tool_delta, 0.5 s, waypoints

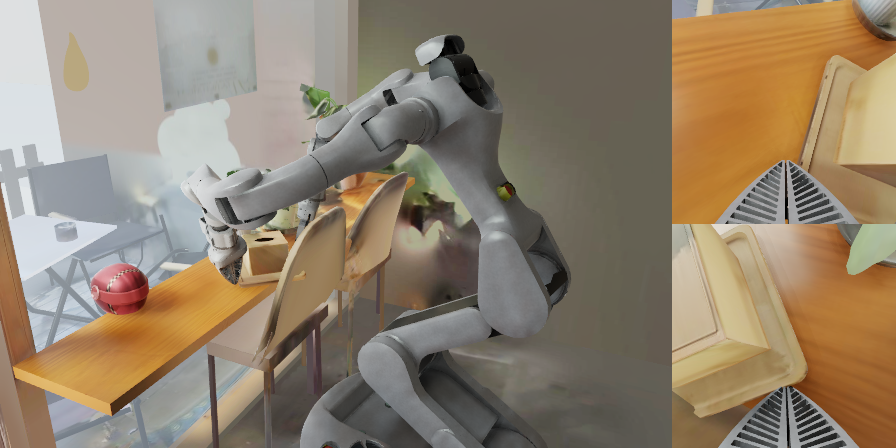R -128 707 1677, -24 95 -19, 5 20 98, 0. L -296 707 1470, 0 89 46, 75 -31 59, 0. Base. Camera 728, 0 34 94, 100 0 0

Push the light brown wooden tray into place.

R504502501500500500500 L499498498500499500500 B500500499
